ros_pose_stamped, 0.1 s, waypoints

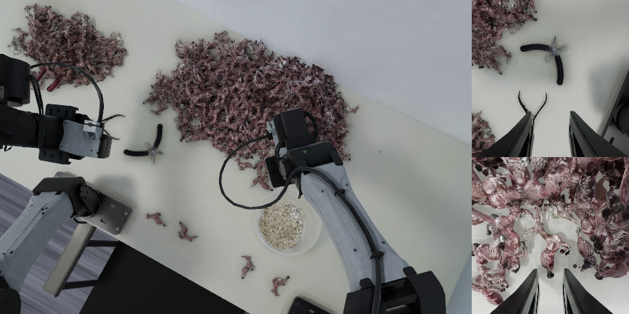R 281 -63 18, 6 5 -100, 68 -73 1, 24. L 139 316 135, 24 -28 -93, -94 -32 -14, 36. Camera 152 6 753, 13 6 -99, 45 -89 0
right_pose: {position: {x: 0.2808, y: -0.0632, z: 0.0175}, orientation: {x: -0.930, y: -0.364, z: -0.038, w: 0.010}}
right_gripper: {position: 0.0244}
left_pose: {position: {x: 0.1390, y: 0.3163, z: 0.1346}, orientation: {x: 0.792, y: -0.581, z: 0.181, w: 0.044}}
left_gripper: {position: 0.0357}

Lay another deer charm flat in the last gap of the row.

right_pose: {position: {x: 0.2809, y: -0.0624, z: 0.0164}, orientation: {x: -0.931, y: -0.362, z: -0.038, w: 0.010}}
right_gripper: {position: 0.0054}
left_pose: {position: {x: 0.1398, y: 0.3165, z: 0.1336}, orientation: {x: 0.792, y: -0.581, z: 0.183, w: 0.045}}
left_gripper: {position: 0.0367}
